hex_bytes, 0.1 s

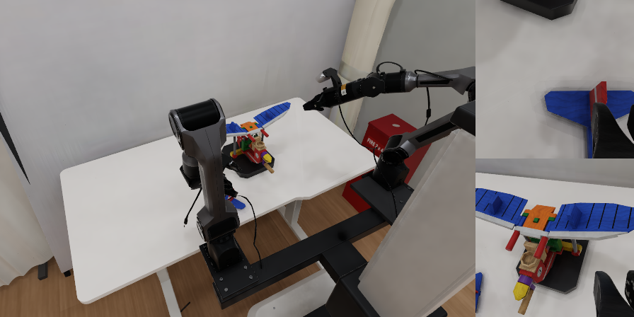R 245 547 857, -68 60 42, 63 19 75, 16. L -40 740 649, 35 80 48, 80 1 -59, 20. Camera 840, 0 68 73, 100 0 0

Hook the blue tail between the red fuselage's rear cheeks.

800800800800800800D86808801801800800800CC2
